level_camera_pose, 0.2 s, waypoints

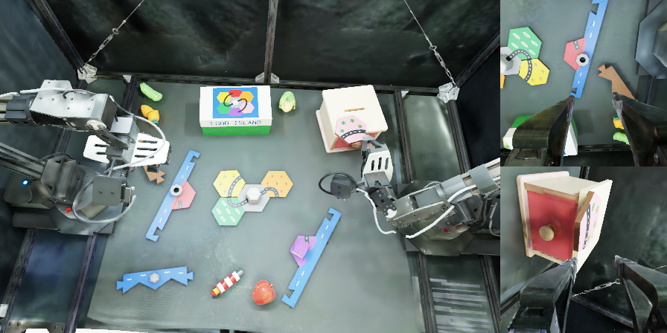R 302 736 393, -6 36 93, -20 -92 34, 38. L -214 640 284, 0 100 0, -100 0 8, 40. Camera 890, 1 91 41, 100 -1 0
R576684348494536593480408534038 L446660321500600500400500508040

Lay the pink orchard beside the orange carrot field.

R575686348489529595482405526041 L446660321501600500400501508040
